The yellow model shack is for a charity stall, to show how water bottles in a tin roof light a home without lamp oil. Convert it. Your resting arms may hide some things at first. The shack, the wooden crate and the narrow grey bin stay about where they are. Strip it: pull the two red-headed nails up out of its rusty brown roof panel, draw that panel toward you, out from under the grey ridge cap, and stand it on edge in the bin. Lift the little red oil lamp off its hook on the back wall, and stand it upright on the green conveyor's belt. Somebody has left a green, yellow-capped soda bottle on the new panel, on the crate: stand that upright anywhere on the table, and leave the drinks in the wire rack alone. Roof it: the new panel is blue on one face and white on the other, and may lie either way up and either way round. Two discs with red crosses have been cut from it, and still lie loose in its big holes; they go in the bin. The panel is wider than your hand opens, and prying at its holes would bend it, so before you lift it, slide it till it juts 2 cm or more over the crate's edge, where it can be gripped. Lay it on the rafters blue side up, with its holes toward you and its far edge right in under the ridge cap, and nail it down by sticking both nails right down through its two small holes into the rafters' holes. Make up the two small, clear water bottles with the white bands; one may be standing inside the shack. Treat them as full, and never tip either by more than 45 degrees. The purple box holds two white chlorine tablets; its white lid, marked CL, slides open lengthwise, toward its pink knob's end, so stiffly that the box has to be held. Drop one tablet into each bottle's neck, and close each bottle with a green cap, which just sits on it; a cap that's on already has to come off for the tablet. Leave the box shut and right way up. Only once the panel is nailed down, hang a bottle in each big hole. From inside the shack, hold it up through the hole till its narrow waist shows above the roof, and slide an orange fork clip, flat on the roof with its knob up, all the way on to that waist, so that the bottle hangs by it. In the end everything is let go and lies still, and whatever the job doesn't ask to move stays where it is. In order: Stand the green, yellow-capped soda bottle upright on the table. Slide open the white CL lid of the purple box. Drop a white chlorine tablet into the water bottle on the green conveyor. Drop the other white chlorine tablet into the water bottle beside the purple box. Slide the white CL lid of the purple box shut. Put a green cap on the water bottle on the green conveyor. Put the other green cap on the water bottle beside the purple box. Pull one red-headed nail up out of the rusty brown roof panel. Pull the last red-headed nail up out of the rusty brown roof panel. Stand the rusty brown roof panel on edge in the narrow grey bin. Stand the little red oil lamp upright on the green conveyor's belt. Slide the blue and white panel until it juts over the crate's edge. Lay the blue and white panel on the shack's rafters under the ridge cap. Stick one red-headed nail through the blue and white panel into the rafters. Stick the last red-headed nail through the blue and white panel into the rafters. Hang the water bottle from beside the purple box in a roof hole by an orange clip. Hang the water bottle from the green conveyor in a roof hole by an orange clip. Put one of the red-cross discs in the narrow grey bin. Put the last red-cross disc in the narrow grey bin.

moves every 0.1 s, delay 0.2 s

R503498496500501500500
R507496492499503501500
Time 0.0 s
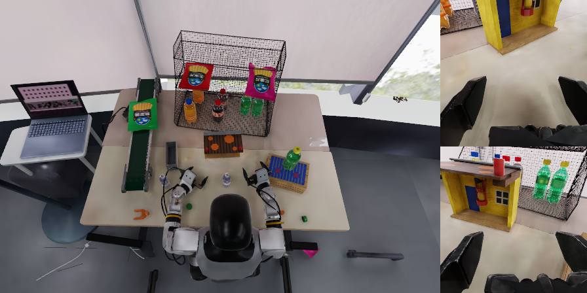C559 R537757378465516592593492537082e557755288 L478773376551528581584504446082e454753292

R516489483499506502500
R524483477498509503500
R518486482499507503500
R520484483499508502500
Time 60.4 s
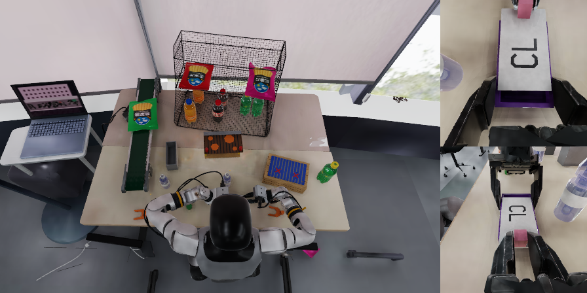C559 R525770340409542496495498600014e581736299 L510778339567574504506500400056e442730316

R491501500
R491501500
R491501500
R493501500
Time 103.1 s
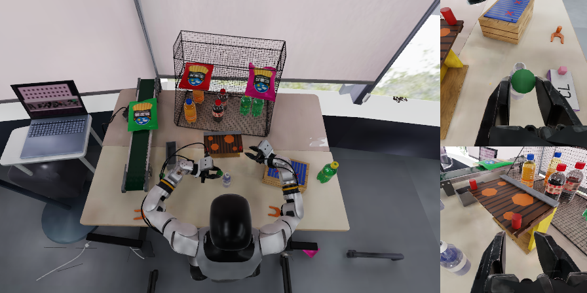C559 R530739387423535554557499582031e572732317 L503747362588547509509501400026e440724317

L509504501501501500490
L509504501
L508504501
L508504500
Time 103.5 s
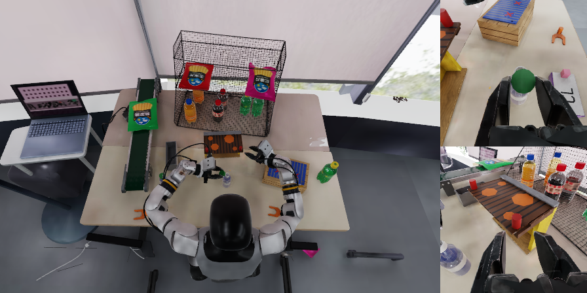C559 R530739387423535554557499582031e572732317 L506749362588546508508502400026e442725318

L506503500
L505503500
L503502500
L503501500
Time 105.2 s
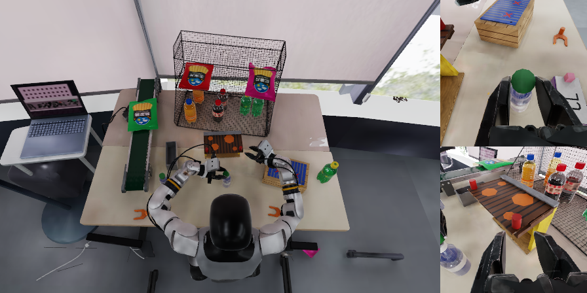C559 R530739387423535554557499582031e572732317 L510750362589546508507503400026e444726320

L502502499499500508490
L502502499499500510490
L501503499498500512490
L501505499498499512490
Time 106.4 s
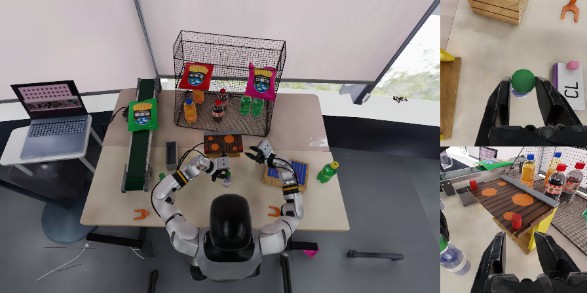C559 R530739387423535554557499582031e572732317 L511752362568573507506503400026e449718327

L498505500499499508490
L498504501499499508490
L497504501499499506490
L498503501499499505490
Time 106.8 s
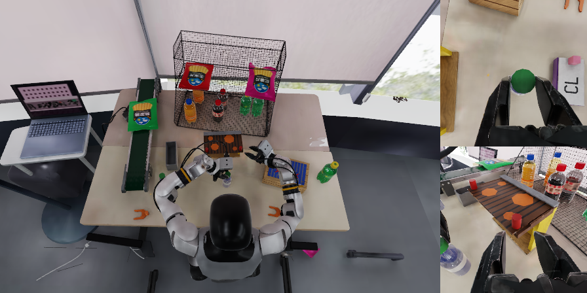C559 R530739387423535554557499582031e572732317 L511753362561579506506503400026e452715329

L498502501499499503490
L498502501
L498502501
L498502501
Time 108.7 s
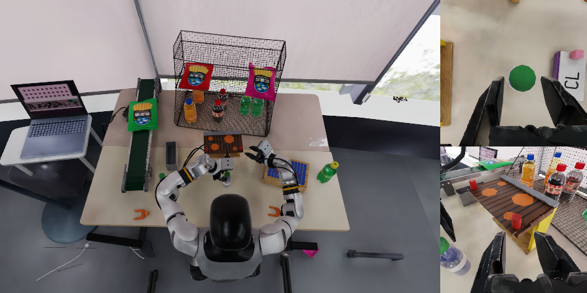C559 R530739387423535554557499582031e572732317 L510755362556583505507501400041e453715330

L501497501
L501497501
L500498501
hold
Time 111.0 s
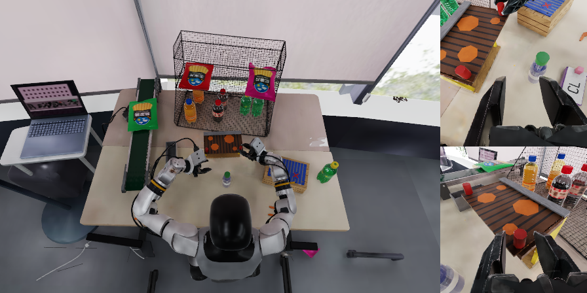C559 R522741392423534554557499582025e566733321 L490737368574556537542505409037e434716313

R499502499499500499487 L487502522504491490500
R500502500499500500487 L489503519503493492500
R500502500499500500487 L490504516502493494500
L492504512501495495500
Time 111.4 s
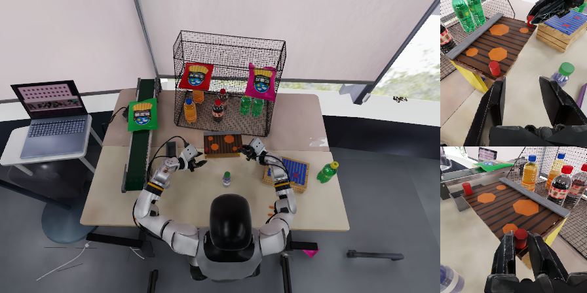C559 R522741392423534554557498582014e566733321 L485737377576543549553503416037e434720312

R500502500 L493504509501496496500
L494504508501497497500
L495504507500497498500
L495504506500497497500
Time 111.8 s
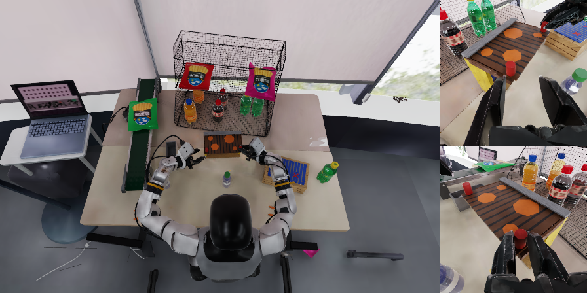C559 R522741392423534554557498582014e566733321 L482737381575537555559501419037e435722312

L496504506500497497500
L497503505501498498500
L498503502
L499503500
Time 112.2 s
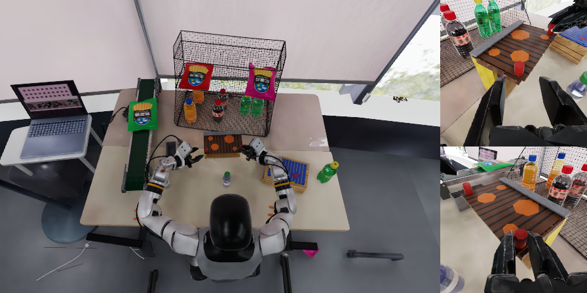C559 R522741392423534554557498582014e566733321 L481738384574534558561500421037e436723312

L500503499
L500503499
L500503499
L500502499
hold
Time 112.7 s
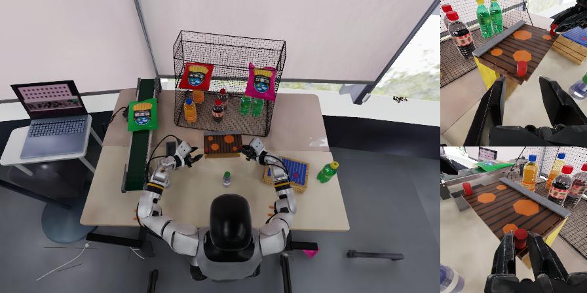C559 R522741392423534554557499582014e566733321 L480738384574533559562500422037e436724312

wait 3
R500500500
R500498500
R500494500
R500490500
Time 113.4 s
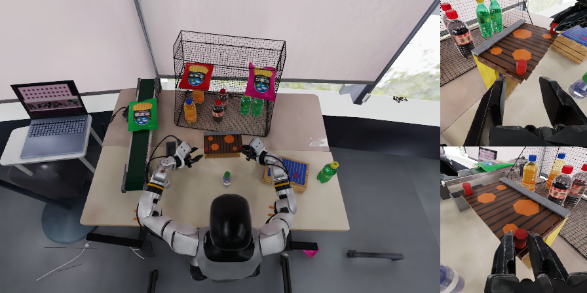C559 R522741392423534554557499582014e566733321 L480738384574534558562500422037e436724312

R501486500
R501481500
R501478501504499500490
R500475501505498501490
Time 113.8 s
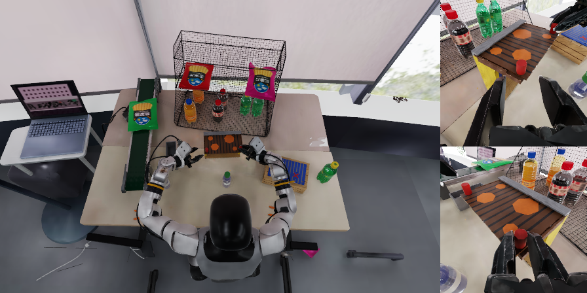C559 R522741392424537554558501581014e566732321 L480738384574534558562500422037e436724312

R501475501505499501490
R501476500504499500490
R505480491504499498490
R508483483504498495490
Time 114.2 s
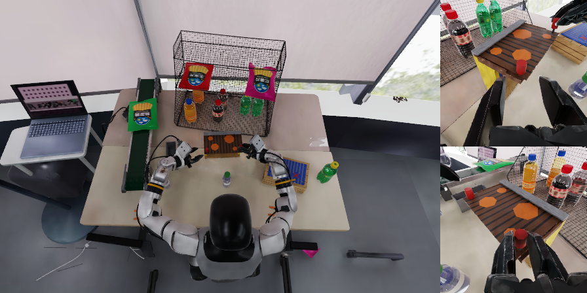C559 R522738392424537553558501582014e567731322 L480738384574534558562500422037e436724312

R511490472503496492490
R510495466502495490490
R508497469502495491490
R508499470502494490490
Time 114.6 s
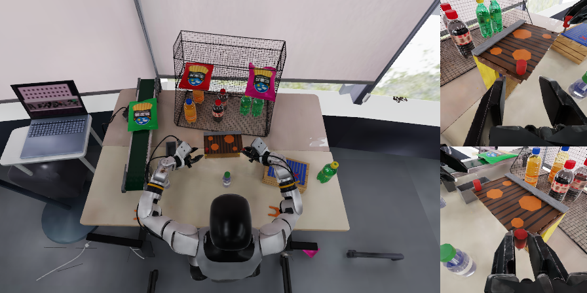C559 R526738385426545551556498583014e572730319 L480738384574534558562500422037e436724312

R510505471501494489490
R511507472500495489490
R509510473500494490490
R509514474499493490490
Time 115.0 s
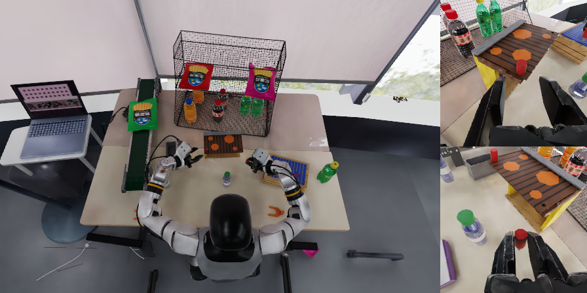C559 R530743373431557545551494586014e578729312 L480738384574534558562500422037e436724312

R509515476499493490490
R509519479499492489490
R509524481497492489490
R509525483497492490490
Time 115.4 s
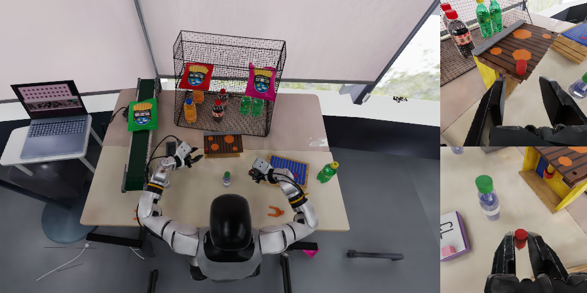C559 R533751363435567536544494590014e582728306 L480738384574534558562500422037e436724312

R509527485497492490490
R509527487497493491490
R508524491497494492490
R507516495498495494490
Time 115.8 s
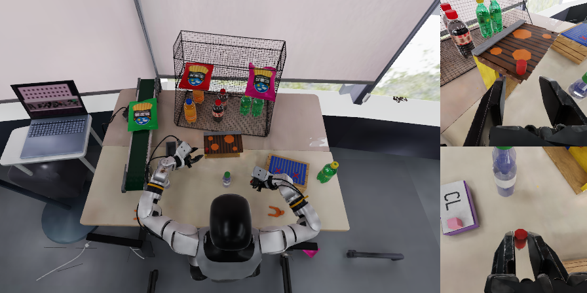C559 R536762356441577525535496594014e584728303 L480738384574534558562500422037e436724312

R506513497500496496490
R504510499501497497490
R503509500501497497490
R503507501501497497490
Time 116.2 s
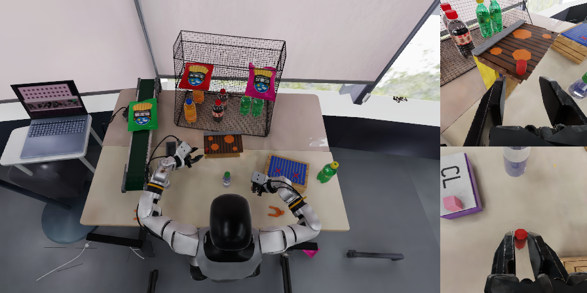C559 R538769353445582518531499595014e584729303 L480738384574534558562500422037e436724312

R503505502501497498490
R502503503502498499490
R502503503503499500490
R501502504503499500490
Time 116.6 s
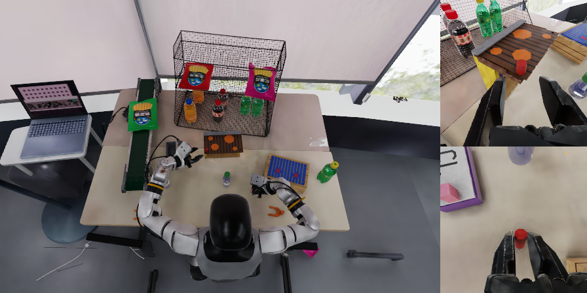C559 R539774352447584515529501596014e583730303 L480738384574534558562500422037e436724312

R501502504503499500490
R503502503
R503502502
R504502501
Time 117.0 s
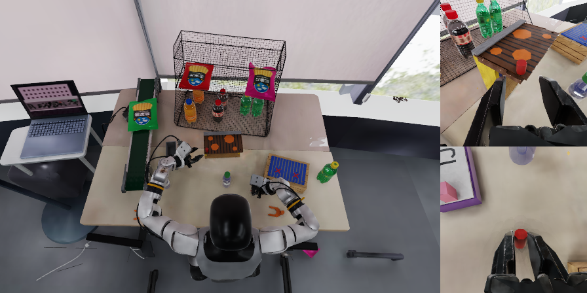C559 R538775352446583515527500596014e583730303 L480738384574534558562500422037e436724312

R504502501
R504502501
R504502501
R504502501
R504502500
R504502500
R504502501
R504502501
R504502500
R504502500
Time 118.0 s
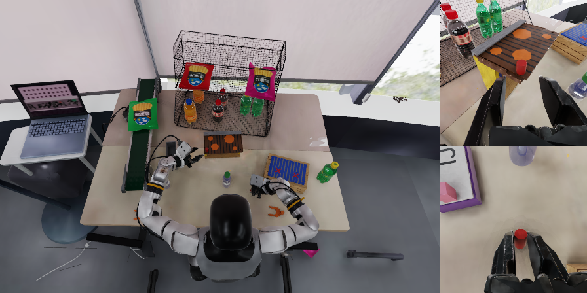C559 R538775352446583515526499596014e583730303 L480738384574534558562500422037e436724312

R504502500
R504502500501501499514
R504502501501501499513
R504501501500500499510
R501495504
R500495503
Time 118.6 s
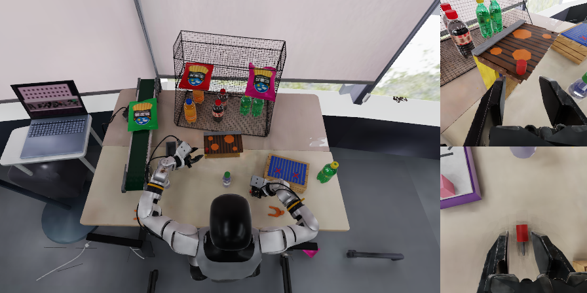C559 R539776351447584515528501596025e583731302 L480738384574534558562500422037e436724312

R500497502
R500497502
R500498501
R500498501
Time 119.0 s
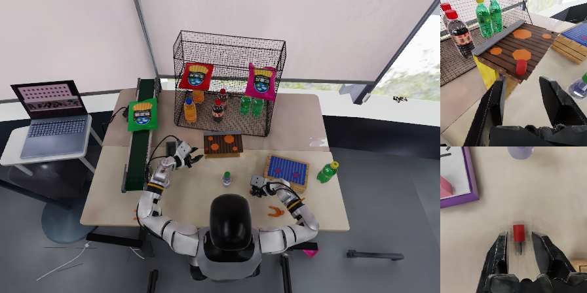C559 R539776352447583516527499596025e583731303 L480738384574534558562500422037e436724312

hold
hold
hold
hold
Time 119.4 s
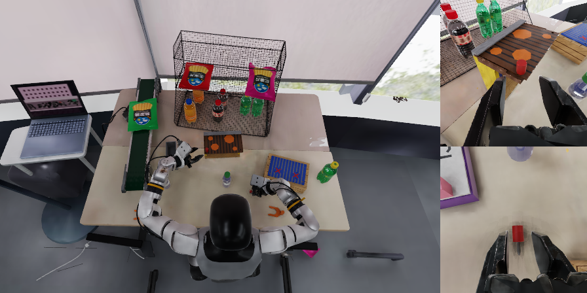C559 R539775352447583516527499596025e583730303 L480738384574534558562500421037e436724312

R500499500 L502501501
R500497500 L503502502
R499493500 L507503505
R499490500 L509505507
R498486499500501501500 L511506510499499500500
R499485499 L512508511
R502483498500505501500 L511507511
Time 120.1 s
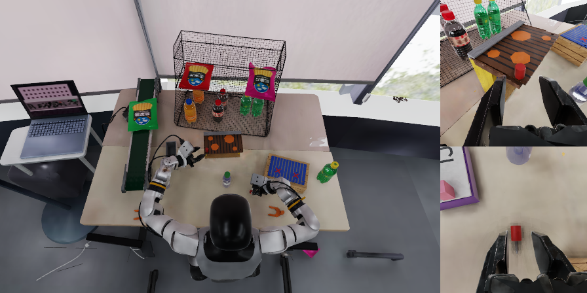C559 R539773353448584517527498596025e583729303 L483739386575533558561499421037e438725314

R506482498500510501500 L510508509
R510480497500516501505 L507505507
R513480498500519502505 L506503505
R516479498500521502506 L503502503
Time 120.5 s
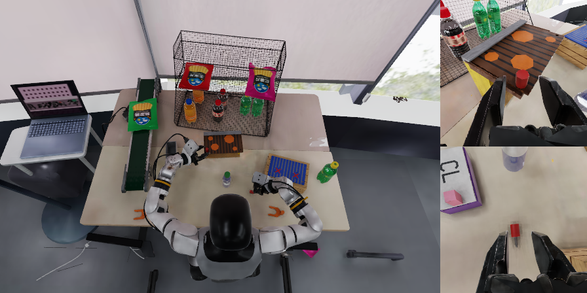C559 R541767352449583521534498594026e585727301 L487741389574534558562498422037e441726317

R517479498500522502500 L502500502
R518479497500522501505
R518479497500523501500 L502499500
R518480497500523501506 L502500500501500500463
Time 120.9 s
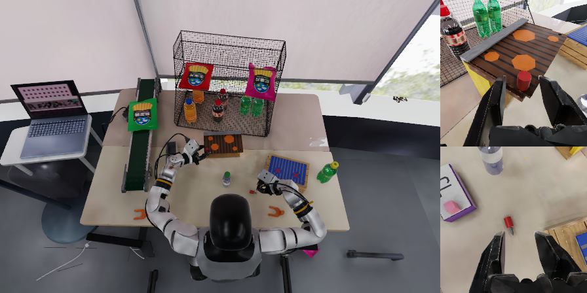C559 R546759352455583534556497583033e586726298 L487742390574534558563498422037e442726318

R519481496499523501500 L502499500501500500463
R520483497499523501505 L502499500501501500478
R521485498498523501500 L501500500500501500486
R519492503497521503500 L501500500500500500486
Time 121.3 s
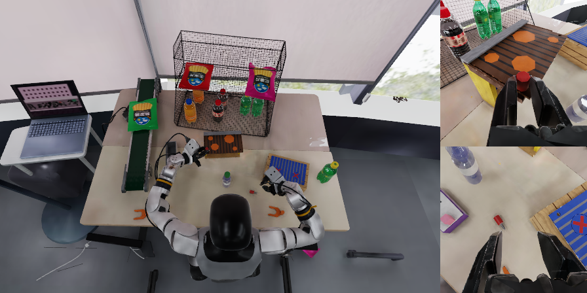C559 R552751352465581547577496564040e586727298 L488742390574533559563499422014e442726318

R518496511497520505500 L501500500500500500486
R521504522498521504500
R524509527498522503500e502487505
R517510519498515502500e503486501
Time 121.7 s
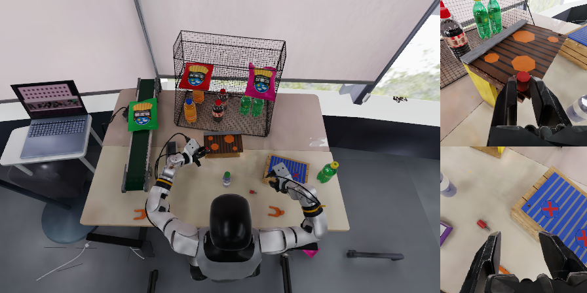C559 R560747356478581555591496542042e587724299 L488742390574534559562499422014e442726318

R517512520498515502500
R519512525499517502500
R517510520498514502500
R520513519497515501500
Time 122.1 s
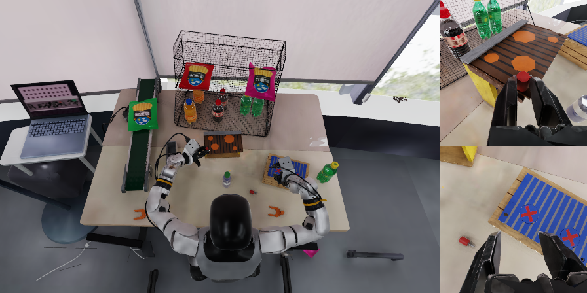C559 R566749364488581558597497524042e587720301 L488742390574534559562499422014e442726318

R524513524498518500500e493499516
R519510520499515500500e495499513
R521512518498515500500
R519512518498514500500
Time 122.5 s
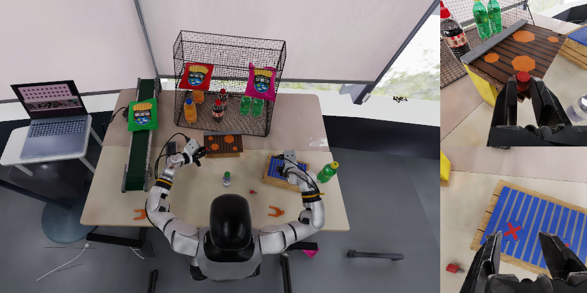C559 R572751373497581559600499506042e585721307 L488742390574534559562499422014e442726318

R519511520498515500500
R519510516498513500500
R516508513499511500500
R513507510499509499500
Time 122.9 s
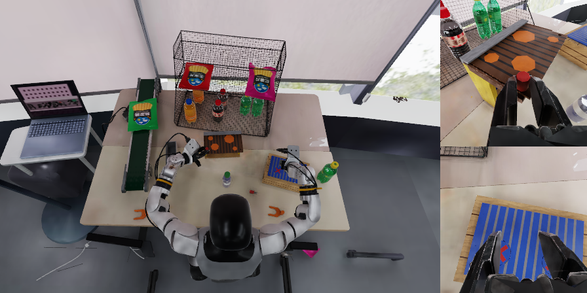C559 R577753380506581558599500490042e582721312 L488742390574534559562499422014e442726318

R510506508499507499500
R508505507499506499500
R507505506499505499500
R505505506499504500500
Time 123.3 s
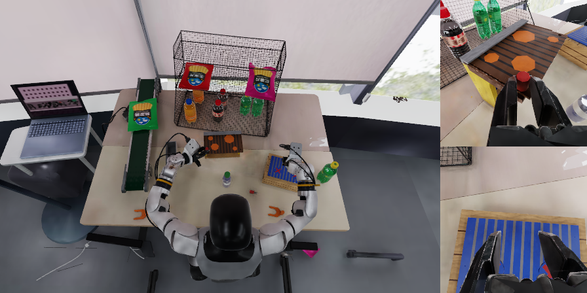C559 R581755384512581557598500480042e580721315 L488742390574534559562499422014e442726318

R506504506499504500500
R506504506499504500500
R504504504499503499500
R502503502
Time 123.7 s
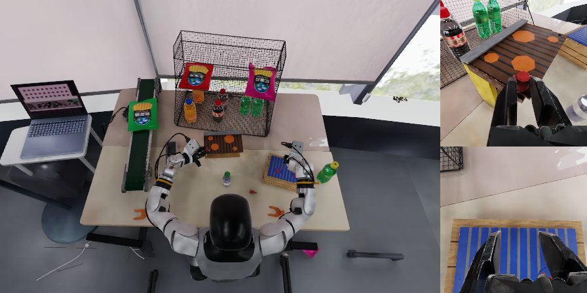C559 R584756386515581556597500475042e578720317 L488742390574534559562499422014e442726318

R500502501
hold
hold
hold
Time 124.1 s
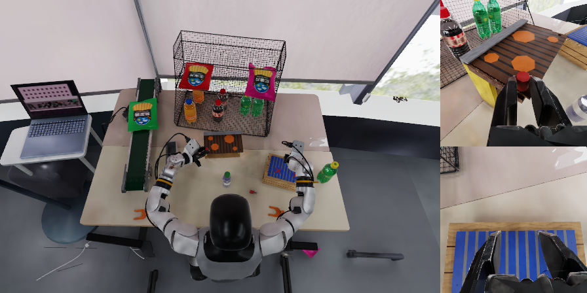C559 R584756387516582555596499473042e577720318 L488742390574534559562499422014e442726318

hold
hold
hold
hold
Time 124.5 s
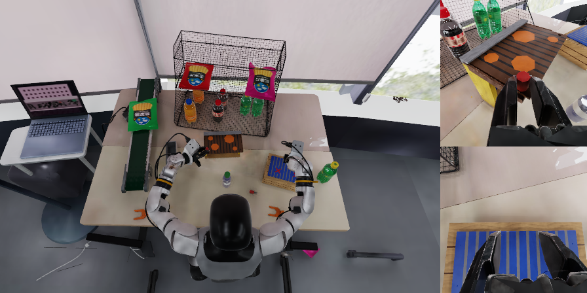C559 R584756387516582555596499473042e577720318 L488742390574534559562499422014e442726318

L500499500
L500497500
L500493500
L499489500
L499485500
L498482501
